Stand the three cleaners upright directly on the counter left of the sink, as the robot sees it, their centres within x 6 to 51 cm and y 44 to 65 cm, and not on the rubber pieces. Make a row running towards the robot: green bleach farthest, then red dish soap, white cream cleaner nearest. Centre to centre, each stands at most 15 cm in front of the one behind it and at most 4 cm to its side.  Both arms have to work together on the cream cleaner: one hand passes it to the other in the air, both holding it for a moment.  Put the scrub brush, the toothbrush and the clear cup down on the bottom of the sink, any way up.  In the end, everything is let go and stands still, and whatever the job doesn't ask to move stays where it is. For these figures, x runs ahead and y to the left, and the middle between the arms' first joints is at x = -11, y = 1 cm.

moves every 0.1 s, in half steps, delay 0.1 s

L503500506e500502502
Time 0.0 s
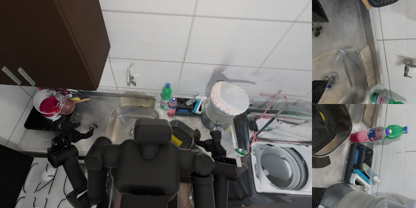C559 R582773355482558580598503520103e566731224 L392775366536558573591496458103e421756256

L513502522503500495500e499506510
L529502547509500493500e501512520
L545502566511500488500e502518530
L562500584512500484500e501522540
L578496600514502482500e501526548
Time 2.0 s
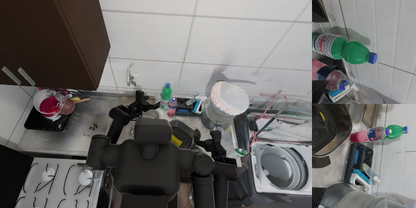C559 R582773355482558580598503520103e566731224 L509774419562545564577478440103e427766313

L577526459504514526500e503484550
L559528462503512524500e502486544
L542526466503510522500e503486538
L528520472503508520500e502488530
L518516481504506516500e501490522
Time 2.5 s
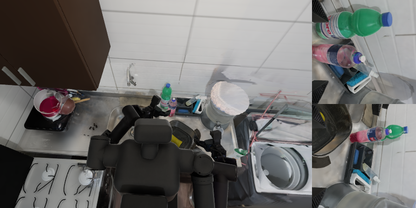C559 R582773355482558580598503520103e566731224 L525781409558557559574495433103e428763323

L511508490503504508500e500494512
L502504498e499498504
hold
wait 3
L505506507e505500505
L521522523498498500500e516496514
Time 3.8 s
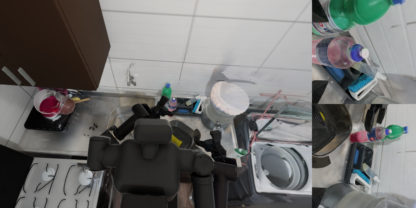C559 R582773355482558580598503520103e566731224 L537794418556559559573499432103e435760332

L512512511e511496509
L505500503
L504496499
hold
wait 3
L500500500500500502460
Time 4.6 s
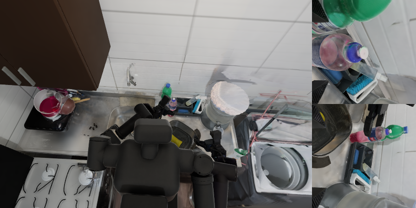C559 R582773355482558580598503520103e566731224 L540796420556558559572499431103e437759333

L500500500500500502460
L500498500500500500460
L500498500500500500460e488492514
L500500500500500500460e486490516
L498498502500502502460
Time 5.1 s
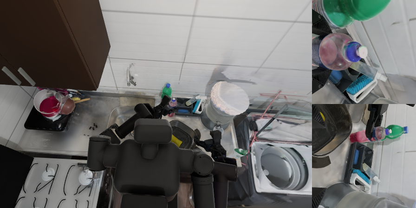C559 R582773355482558580598503520103e566731224 L540796420556559559573500431063e437759334

L498498502500500500460
L498498500500500500460
L490488497
L479478497e468488515
L457464498e448484515
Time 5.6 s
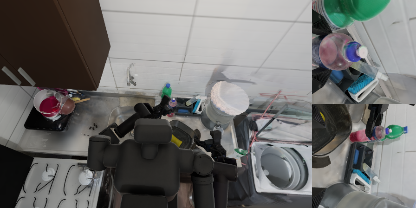C559 R582773355482558580598503520103e566731224 L539795419556559558572500431063e434758335

L439454500502504500490
L427446498
L419442497502504500490
L416442493502506500490
L414444492502506502490
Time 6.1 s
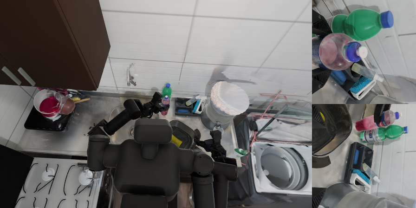C559 R582773355482558580598503520103e566731224 L523784417559559556569499428063e419754336

L414442494502506502490
L416442493502506500490
L427450496
L437460495500502500490
L467478494
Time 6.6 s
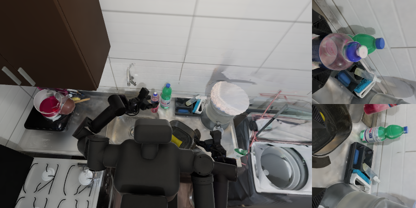C559 R582773355482558580598503520103e566731224 L503770415561558553565500424063e402747334

L486492502
L501498496
L503498495
L503498495
hold
hold
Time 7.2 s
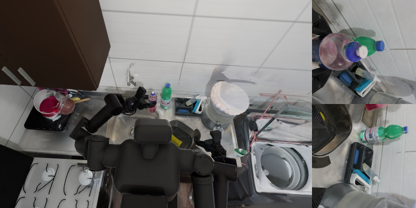C559 R582773355482558580598503520103e566731224 L501769415562559552565500424063e399745333

hold
hold
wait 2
L499498504e502502498
L491494511501492494490e504514487
L479490525502482488490e510528468
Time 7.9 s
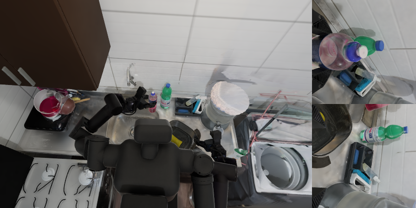C559 R582773355482558580598503520103e566731224 L500768415562558553566499425063e399746332

L460494532502474484490e515542449
L434502537499466480490e519550433
L402516540497458480490e521554414
L365536535496450482490e522552398
L327556522494442487490e522546384
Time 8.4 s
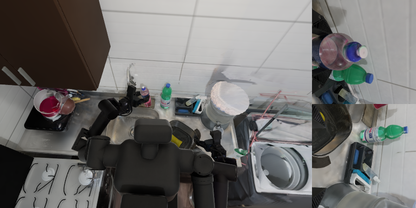C559 R582773355482558580598503520103e566731224 L483766426551548572584490447063e403755318

L294578498491438491490e521536372
L270594469488436498490e522524368
L257600439485438506490e522510368
L264596411483442510490e521498374
L282582395486448514490e519490386
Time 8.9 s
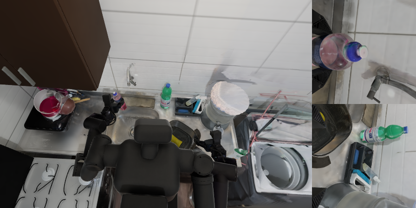C559 R582773355482558580598503520103e566731224 L428783423507552585599488499063e408762289

L314566392486456514490e515484403
L362548406487468512490e510484428
L417528439491482509490e506488457
L468514472496494503490e503494481
L493504493
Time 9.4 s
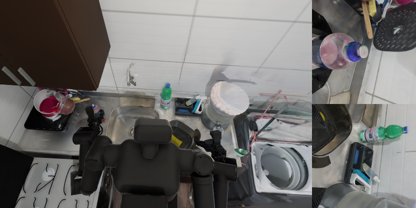C559 R582773355482558580598503520103e566731224 L392795403478558578596499528063e411759271

hold
L497502496
L500502498
L500504498
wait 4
L500500500500500500540
L500498500500500500540
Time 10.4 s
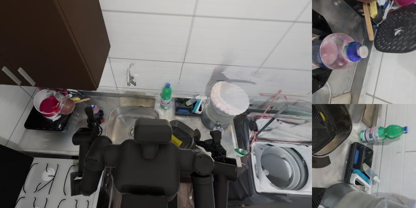C559 R582773355482558580598503520103e566731224 L391795403478558578596499528064e411759270

L500498500500500500537
L500500498500500500520
L507490495498500500506
L515480490e489492493
L526462486e492492487
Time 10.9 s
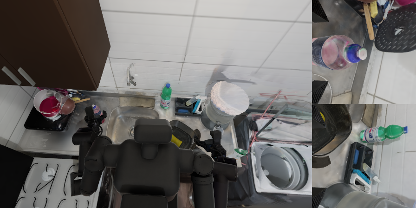C559 R582773355482558580598503520103e566731224 L393794402478559578596498529104e412759270

L532456480
L545448478505496503500
L552442479506490503500
L554452482504492501500
L545456492506492501500e502500500
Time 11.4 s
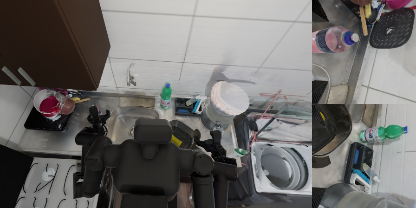C559 R582773355482558580598503520103e566731224 L402782397473556578594500533104e415759267

L528474496e488494498
L512496496
hold
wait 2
L509502505e499502506
L529508518499506496500e501508520
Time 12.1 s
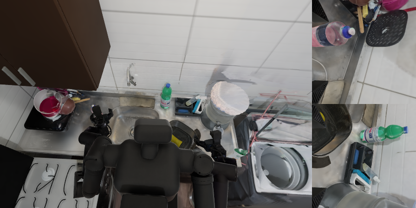C559 R582773355482558580598503520103e566731224 L407777396470554578593500536104e416760268

L558512540501514490500e505516540
L587514559500520484500e508524559
L615510575502526482500e511526579
L641500588503532481500e511526595
L664492589502540482500e513522609
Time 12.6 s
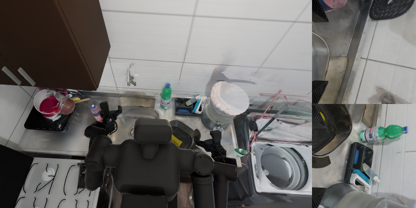C559 R582773355482558580598503520103e566731224 L427781408490557581597489520104e417764280

L680478588502544484500e517514623
L689464583504546487500e518504631
L695456570505550493500e519492635
L687454555504552499500e517478637
L675452540503550504500e517466635
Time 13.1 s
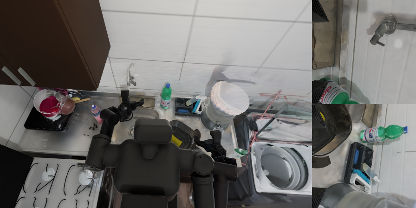C559 R582773355482558580598503520103e566731224 L475778425530557577595478479104e421765310

L653454529503548510500e516454629
L630460520504544516500e517446621
L603466516502538518500e515440609
L583472513503534520500e513436597
L556478514503528522500e509436583
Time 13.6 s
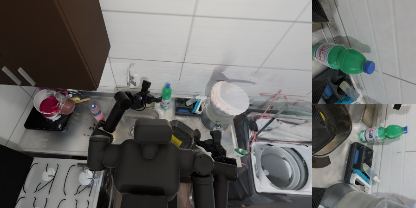C559 R582773355482558580598503520103e566731224 L509771429551562560582487444104e425754338

L538484513503522520500e507440568
L520486513502516518500e505450552
L510490511502510514500e505462536
L505492509501506508500e503476522
L503496504e501490510
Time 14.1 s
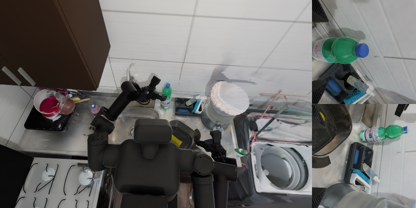C559 R582773355482558580598503520103e566731224 L517769431550569552573499431104e427743352

hold
hold
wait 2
L508510511500498500500e508502501
L527536533498496498500e527502504
L549564550495496497500e545500508
